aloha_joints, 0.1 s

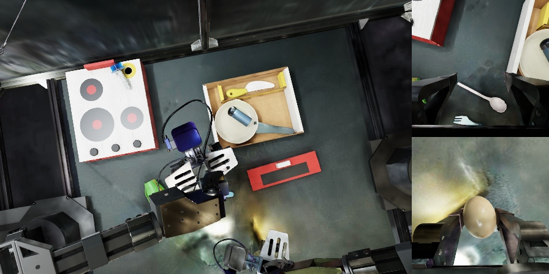R joints 16 23 8 9 53 35, -149 -46 40, -16 7 -99, -89 41 17, 37. L joints 8 18 6 26 72 -108, 141 74 104, 41 12 -91, 27 -96 0, 63. Camera 131 54 767, 7 -2 -100, -19 -98 0
[0.139, 0.307, 0.103, 0.455, 1.257, -1.877, 0.98, 0.272, 0.404, 0.142, 0.164, 0.918, 0.605, 0.57]

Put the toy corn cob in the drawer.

[0.125, 0.279, 0.154, 0.457, 1.245, -1.892, 1.00, 0.268, 0.381, 0.128, 0.160, 0.953, 0.609, 0.00]
